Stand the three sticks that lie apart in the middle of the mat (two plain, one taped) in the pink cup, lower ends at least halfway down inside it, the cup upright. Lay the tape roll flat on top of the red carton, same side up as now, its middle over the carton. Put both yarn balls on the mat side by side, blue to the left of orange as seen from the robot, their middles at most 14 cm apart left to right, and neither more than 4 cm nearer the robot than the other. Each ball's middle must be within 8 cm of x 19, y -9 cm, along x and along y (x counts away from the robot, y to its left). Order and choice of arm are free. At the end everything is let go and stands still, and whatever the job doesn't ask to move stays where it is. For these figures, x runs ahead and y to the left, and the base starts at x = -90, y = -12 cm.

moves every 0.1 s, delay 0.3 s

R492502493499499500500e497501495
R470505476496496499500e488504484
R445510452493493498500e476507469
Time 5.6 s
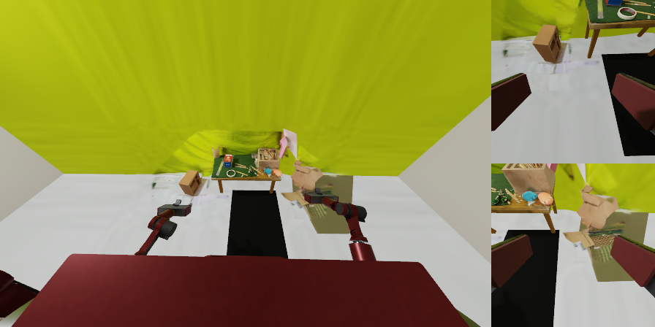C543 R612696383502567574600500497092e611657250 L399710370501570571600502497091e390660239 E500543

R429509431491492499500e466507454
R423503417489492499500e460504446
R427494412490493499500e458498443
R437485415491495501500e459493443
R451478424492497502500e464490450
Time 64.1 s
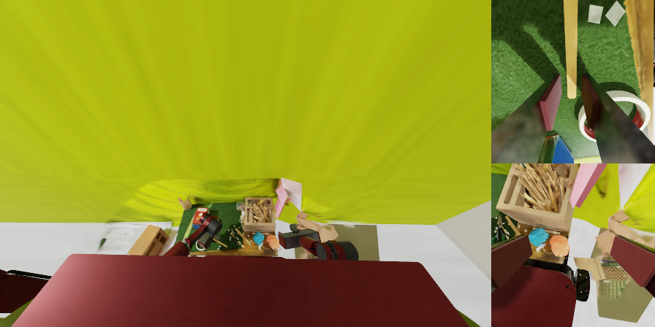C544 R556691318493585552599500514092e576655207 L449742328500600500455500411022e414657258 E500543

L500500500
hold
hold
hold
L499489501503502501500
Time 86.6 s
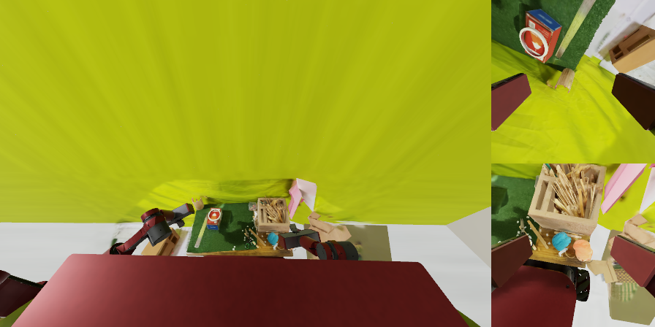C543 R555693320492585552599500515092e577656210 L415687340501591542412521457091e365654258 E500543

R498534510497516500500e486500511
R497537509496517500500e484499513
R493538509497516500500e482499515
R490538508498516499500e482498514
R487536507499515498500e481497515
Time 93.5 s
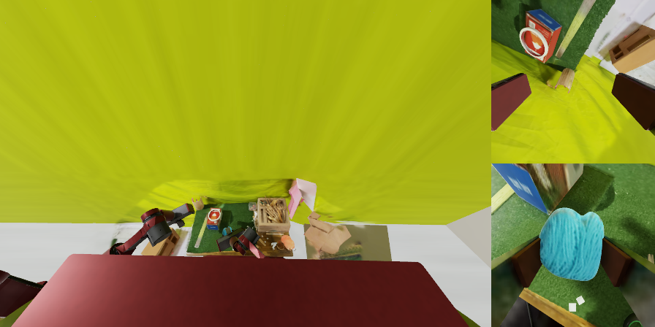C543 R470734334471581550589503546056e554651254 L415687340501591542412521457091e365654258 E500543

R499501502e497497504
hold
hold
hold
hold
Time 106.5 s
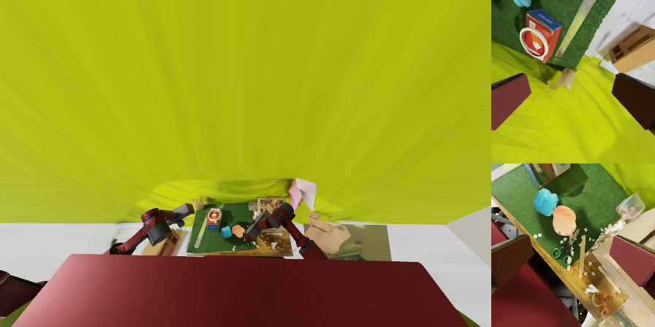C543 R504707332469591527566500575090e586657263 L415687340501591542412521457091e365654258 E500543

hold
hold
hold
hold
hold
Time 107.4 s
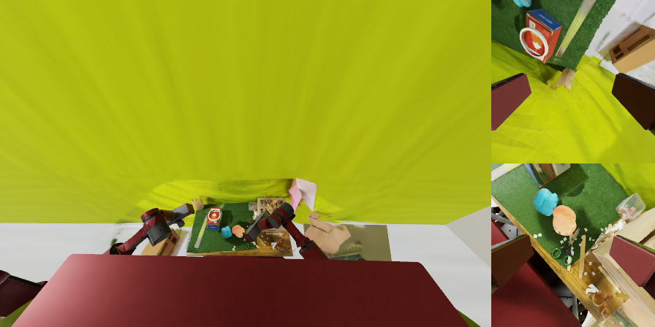C543 R505707332469591527566500575090e586657263 L415687340501591542412521457091e365654258 E500543

done
